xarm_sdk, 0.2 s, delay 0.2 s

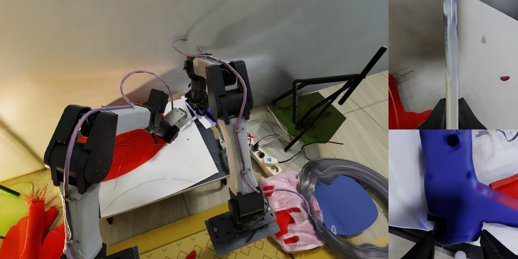R 456 -238 27, 2 -5 -100, -86 -52 1, 40. L 374 -102 21, 21 -42 -88, -87 -50 3, 10. Camera -110 -15 693, 57 -20 -80, -33 -94 1
right.set_servo_cartesian([456.4, -238.4, 27.0, 179.6, -3.4, -58.8])
right.set_gripper_position(378)
left.set_servo_cartesian([373.8, -101.6, 20.6, 177.8, -28.1, -59.3])
left.set_gripper_position(94)

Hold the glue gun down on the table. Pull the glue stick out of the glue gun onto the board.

right.set_gripper_position(0)
left.set_servo_cartesian([368.1, -76.6, 53.5, 179.4, -29.1, -60.1])
left.set_gripper_position(0)
